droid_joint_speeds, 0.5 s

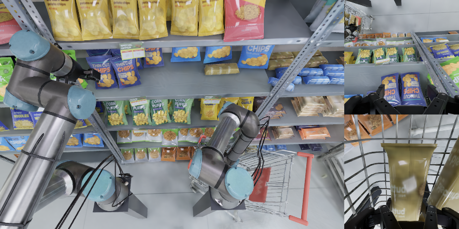R joints 58 16 90 -166 -86 168, 308 -287 -705, -37 31 -87, -38 -91 -16, 59. L joints 72 -127 113 -102 -83 -15, 366 331 309, 45 -2 -89, 2 100 -1, 88. Camera -160 -4 877, 53 -1 -85, -2 -100 1

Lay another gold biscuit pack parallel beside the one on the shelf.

[0.00, -0.01, 0.01, 0.00, 0.00, 0.00, 0.34, 0.00, 0.00, 0.00, 0.00, 0.00, 0.00, 0.00]
